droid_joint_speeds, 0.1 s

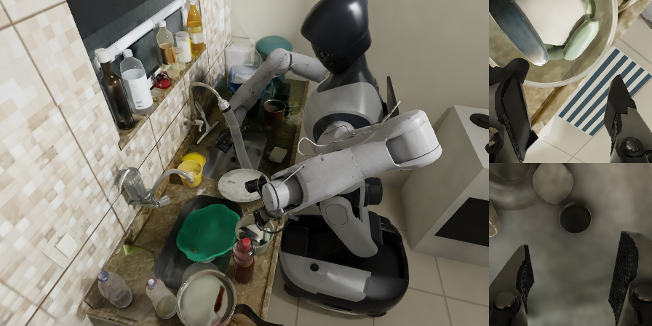R joints 19 -81 -55 -71 18 -16 40, 474 -103 82, 4 9 -100, 92 -39 0, 52. L joints 50 53 -30 -128 22 -50 -10, 190 439 313, 18 -24 -95, -80 -60 0, 45. Camera 136 983 1129, 17 -69 -71, -97 -25 1

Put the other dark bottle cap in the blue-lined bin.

[0.00, 0.00, 0.00, 0.00, 0.00, 0.00, 0.00, 0.56, 0.05, 0.05, -0.06, 0.01, -0.02, -0.02, 0.04, 0.62]
